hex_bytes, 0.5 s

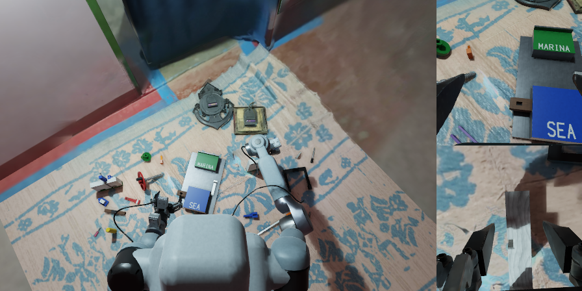R 248 1432 451, 24 97 8, 30 0 -95, 51. L -229 1318 252, 13 57 81, 99 -3 -13, 101. Camera 1555, 0 94 35, 100 0 0

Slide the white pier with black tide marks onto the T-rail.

7FB803820800800800831800800800800800800000
